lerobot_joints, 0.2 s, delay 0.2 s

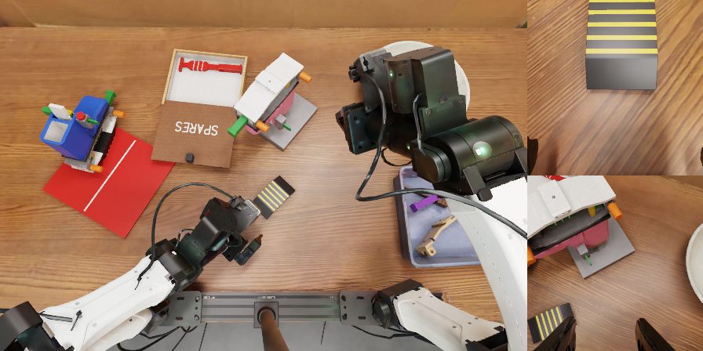R joints 20 76 86 -62 -2 1, 320 -129 316, 58 24 -78, 35 -93 -2, 38. L joints -45 66 12 3 -1 0, 184 63 41, 45 -45 -77, -71 -71 0, 94. Camera 55 23 816, 30 -1 -95, 0 -100 1
{"right_j1.pos": 19.8, "right_j2.pos": 75.9, "right_j3.pos": 85.8, "right_j4.pos": -62.0, "right_j5.pos": -2.1, "right_j6.pos": 0.6, "right_grip.pos": 39, "left_j1.pos": -44.8, "left_j2.pos": 65.9, "left_j3.pos": 12.5, "left_j4.pos": 2.8, "left_j5.pos": -0.9, "left_j6.pos": 0.3, "left_grip.pos": 96}

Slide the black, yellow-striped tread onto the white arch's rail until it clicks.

{"right_j1.pos": 19.7, "right_j2.pos": 75.9, "right_j3.pos": 85.7, "right_j4.pos": -62.3, "right_j5.pos": -2.1, "right_j6.pos": 1.0, "right_grip.pos": 39, "left_j1.pos": -45.5, "left_j2.pos": 70.0, "left_j3.pos": 14.5, "left_j4.pos": 9.2, "left_j5.pos": -1.2, "left_j6.pos": 0.0, "left_grip.pos": 97}
